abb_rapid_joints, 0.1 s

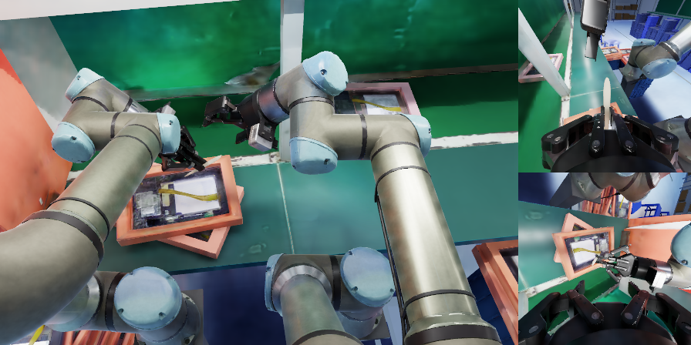R joints 84 -128 131 -112 -49 8, 322 56 319, 31 63 -71, -1 75 66, 88. L joints 81 -106 129 -109 -134 -82, 310 117 219, -18 -68 -71, -97 25 0, 11. Camera -260 25 942, 59 -6 -80, -10 -100 0
T_ROB_R: MoveAbsJ [83.8,-127.8,130.8,-112.2,-49.3,8.3], vmax, fine, tool0;
T_ROB_R: g_MoveTo 87.6;
T_ROB_L: MoveAbsJ [81.0,-106.4,129.4,-108.7,-134.4,-82.0], vmax, fine, tool0;
T_ROB_L: g_MoveTo 11.4;

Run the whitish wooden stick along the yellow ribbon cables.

T_ROB_R: MoveAbsJ [84.5,-124.4,138.0,-113.0,-46.1,13.6], vmax, fine, tool0;
T_ROB_L: g_MoveTo 0.0;
